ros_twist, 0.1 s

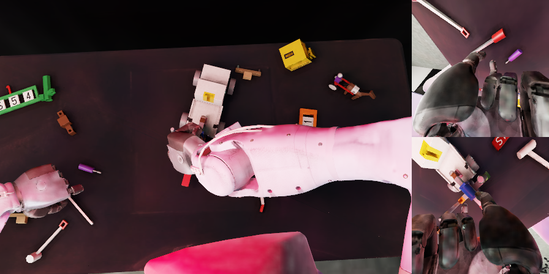R 397 32 108, 47 -19 -86, -36 -93 1, 35, tips -54 -66 200, -49 -110 200, -28 -75 101, -8 -76 93, 11 -84 84. L 313 350 60, -4 -2 -100, 66 -75 -1, 20, tips -46 80 194, -45 108 192, -28 79 97, -7 80 91, 12 87 82. Camera 240 24 946, 20 -2 -98, -11 -99 0

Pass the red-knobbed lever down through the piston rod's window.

right_twist: {linear: {x: 0.000, y: 0.000, z: 0.000}, angular: {x: 0.00, y: 0.00, z: 0.00}}
right_gripper: {position: 0.037}
right_thumb: {thumb_x: 0.000, thumb_y: 0.000, thumb_z: 0.000}
right_index: {index_x: 0.000, index_y: 0.000, index_z: 0.000}
right_middle: {middle_x: 0.000, middle_y: 0.000, middle_z: 0.000}
right_ring: {ring_x: 0.000, ring_y: 0.000, ring_z: 0.000}
right_little: {little_x: 0.000, little_y: 0.000, little_z: 0.000}
left_twist: {linear: {x: -0.006, y: 0.018, z: -0.008}, angular: {x: 0.00, y: -0.03, z: -0.09}}
left_gripper: {position: 0.023}
left_thumb: {thumb_x: 0.000, thumb_y: 0.000, thumb_z: 0.000}
left_index: {index_x: 0.000, index_y: 0.000, index_z: 0.000}
left_middle: {middle_x: 0.000, middle_y: 0.000, middle_z: 0.000}
left_ring: {ring_x: 0.000, ring_y: 0.000, ring_z: 0.000}
left_little: {little_x: 0.000, little_y: 0.000, little_z: 0.000}
